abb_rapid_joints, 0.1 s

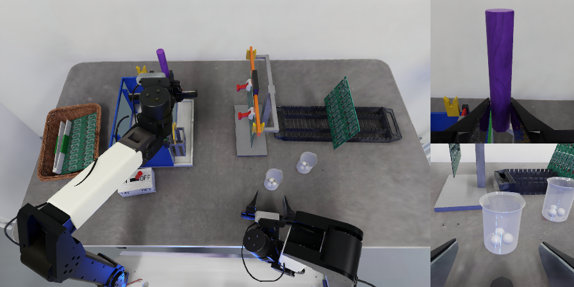R joints 66 112 15 65 72 31, 253 -141 48, 97 -14 -19, -14 -99 0, 78. L joints -25 91 74 8 -29 -5, 487 167 322, 98 7 -18, 7 -100 0, 18. Camera -7 5 870, 47 4 -88, 4 -100 -2
T_ROB_R: MoveAbsJ [65.6,111.9,14.5,65.0,72.2,31.3], vmax, fine, tool0;
T_ROB_R: g_MoveTo 78.0;
T_ROB_L: MoveAbsJ [-25.4,91.3,73.8,8.2,-29.5,-4.6], vmax, fine, tool0;
T_ROB_L: g_MoveTo 17.9;

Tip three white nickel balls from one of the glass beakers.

T_ROB_R: g_MoveTo 77.9;
T_ROB_L: MoveAbsJ [-21.4,97.1,79.4,8.6,-24.5,-3.2], vmax, fine, tool0;
T_ROB_L: g_MoveTo 0.3;
